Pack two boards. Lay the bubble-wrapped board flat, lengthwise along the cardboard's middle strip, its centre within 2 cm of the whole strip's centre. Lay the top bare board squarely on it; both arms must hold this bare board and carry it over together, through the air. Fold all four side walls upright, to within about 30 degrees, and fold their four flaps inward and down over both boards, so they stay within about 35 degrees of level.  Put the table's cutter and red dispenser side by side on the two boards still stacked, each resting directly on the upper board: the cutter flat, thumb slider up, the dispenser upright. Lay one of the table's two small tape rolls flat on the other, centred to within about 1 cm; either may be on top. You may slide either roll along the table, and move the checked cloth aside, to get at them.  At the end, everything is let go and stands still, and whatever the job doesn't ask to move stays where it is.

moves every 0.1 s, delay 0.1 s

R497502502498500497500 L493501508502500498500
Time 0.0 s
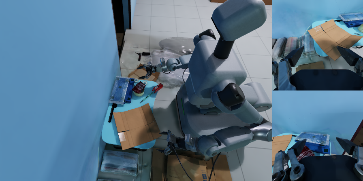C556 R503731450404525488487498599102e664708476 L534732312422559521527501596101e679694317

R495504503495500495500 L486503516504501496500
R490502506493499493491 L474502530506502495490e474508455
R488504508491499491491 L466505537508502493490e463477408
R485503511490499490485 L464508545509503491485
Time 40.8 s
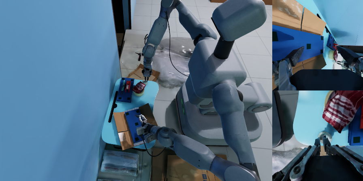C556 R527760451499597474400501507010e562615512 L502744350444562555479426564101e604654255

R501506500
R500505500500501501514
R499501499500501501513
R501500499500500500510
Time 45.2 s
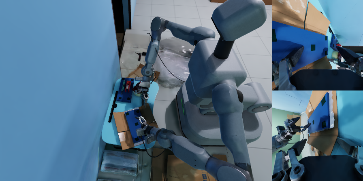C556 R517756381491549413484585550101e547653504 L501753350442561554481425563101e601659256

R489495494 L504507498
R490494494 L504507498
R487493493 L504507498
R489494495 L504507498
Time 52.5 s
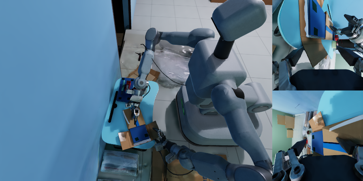C556 R497752348484561422479575563101e536664483 L531757333444551565482416551101e612641254

R504507503 L485492501
R504507502 L485492501
R504507502 L485492501
R504507503 L489493501
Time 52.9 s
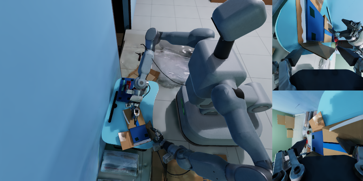C556 R497752348484561422479575563101e536664483 L527755333444551565482416551101e612640254

R504507503 L493481501
R504507502 L496468501
R504507502 L487467500
R504507503 L479473501
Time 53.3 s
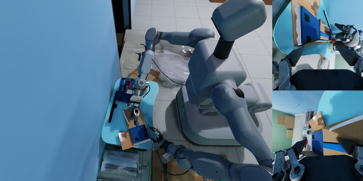C556 R497752348484561422479575563101e536664483 L524747332444551565482416551101e613638255

R504507503 L474492500
R504507502 L474509498
R504507502 L481519498
R504507503 L486519498
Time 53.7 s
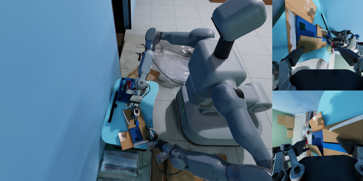C556 R497752348484561422479575563101e536664483 L516748332444550565483415551101e612641254

R504507503 L486501491
R504507502 L484484482
R504507502 L468486467
R504507503 L458497459
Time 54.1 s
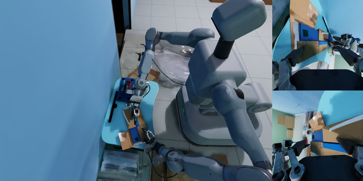C556 R497752348484561422479575563101e536664483 L509747326445551566483415551101e610646255

R504507502 L450506460
R504507502 L448509464
R504507503 L453513475
R503507503 L459516482e483541508
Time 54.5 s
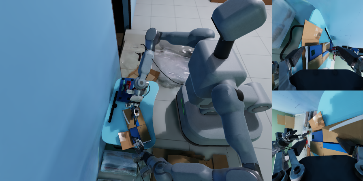C556 R497752348484561422479575563101e536664483 L491752313444551566483416551101e605656256

R504507502 L474515497e489532508
R504507502 L486512506
R503507503 L496508513
R504507502 L499503516
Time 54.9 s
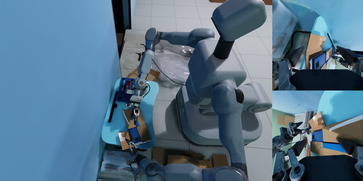C556 R497752348484561422479575563101e536664483 L484757314443551565483416551101e601665258

R504507502 L504499514
R503507503 L509497513
R503507503 L511495509
R504507502 L511495508
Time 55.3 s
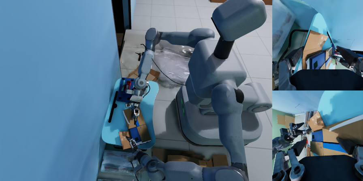C556 R497752348484561422479575563101e536664483 L486757318443550565483416551101e602665258

R504507502 L511495507
R503507503 L511496506
R503507503 L510498506
R504507502 L509499506
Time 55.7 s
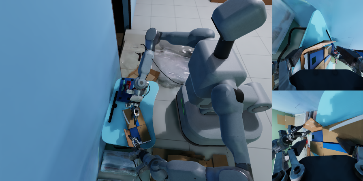C556 R497752348484561422479575563101e536664483 L490755319443551565483416551101e603662257

R504507502 L500497503
R503507503 L490494499
R503507503 L492479501
R504507502 L497464503
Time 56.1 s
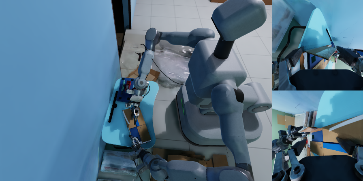C556 R497752348484561422479575563101e536664483 L490754320444551565482416551101e604660256

R504507502 L513466512
R503507503 L526475520
R503507503 L531497522
R504507502 L529513520
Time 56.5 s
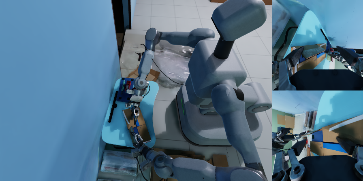C556 R497752348484561422479575563101e536664483 L496743324442550564484416551101e608651255

R504507502 L522519514
R503507503 L515518508
R503507503 L507510505
R504507502 L503504503
